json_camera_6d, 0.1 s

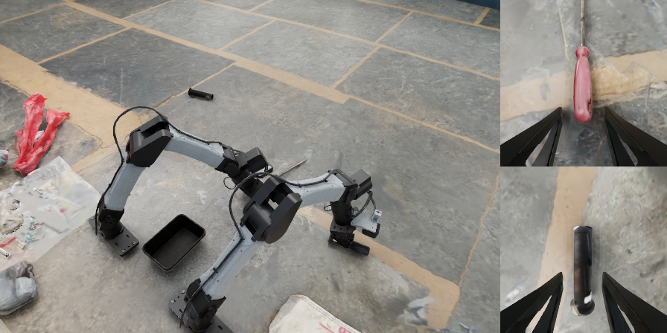R 305 220 1038, 31 76 58, -39 66 -64, 55. L 18 84 1213, 34 38 86, 66 55 -51, 59. Camera 937, 0 -70 -71
{"right": {"position": [0.305, 0.220, 1.038], "rotation": [0.864, 0.025, -0.502, -0.394, 0.655, -0.645], "gripper": 0.055}, "left": {"position": [0.018, 0.084, 1.213], "rotation": [0.668, -0.742, 0.065, 0.661, 0.550, -0.511], "gripper": 0.059}}

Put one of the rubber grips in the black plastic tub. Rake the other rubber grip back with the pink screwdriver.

{"right": {"position": [0.313, 0.239, 1.056], "rotation": [0.858, 0.039, -0.511, -0.410, 0.651, -0.639], "gripper": 0.056}, "left": {"position": [0.031, 0.077, 1.219], "rotation": [0.644, -0.764, 0.039, 0.663, 0.532, -0.527], "gripper": 0.058}}
